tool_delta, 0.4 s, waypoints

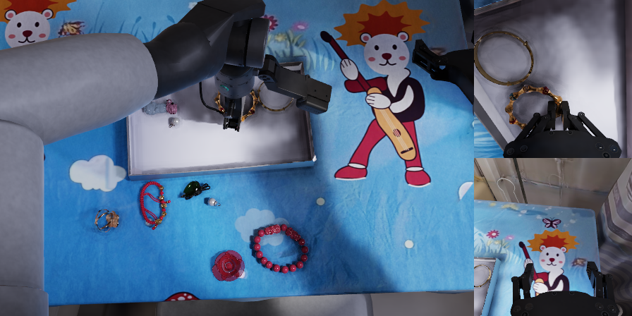R 287 692 369, -10 56 82, 99 -3 15, 72. L -1 886 336, 0 100 -1, -19 -1 -98, 8. Camera 906, 0 96 29, 100 0 0

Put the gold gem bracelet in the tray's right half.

L498499506500500500515
